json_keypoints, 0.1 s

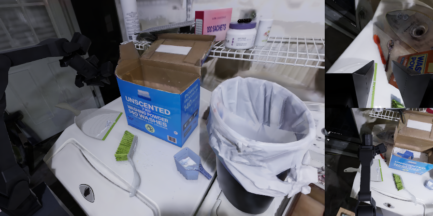R 463 132 178, 58 2 -82, 50 -80 33, 32. Camera 106 -514 487, 63 54 -57, 61 -79 -7
{"arm": {"points": [393.6, 129.4, 276.3, 449.7, 153.3, 169.7, 475.6, 111.4, 186.7]}}

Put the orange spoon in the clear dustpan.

{"arm": {"points": [448.3, 125.2, 232.5, 489.4, 159.5, 121.8, 524.0, 120.6, 135.7]}}
